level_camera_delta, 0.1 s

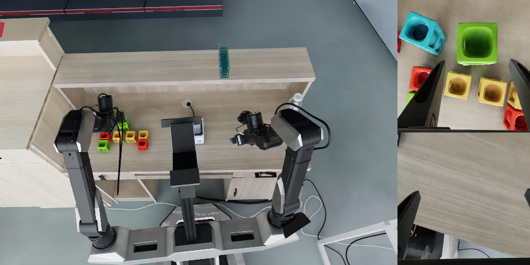R 173 968 536, -23 82 52, 95 6 32, 106. L -412 956 639, -12 76 64, 98 0 19, 61. Camera 1108, -2 87 50, 100 2 0

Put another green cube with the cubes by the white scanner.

L499516508500502500501
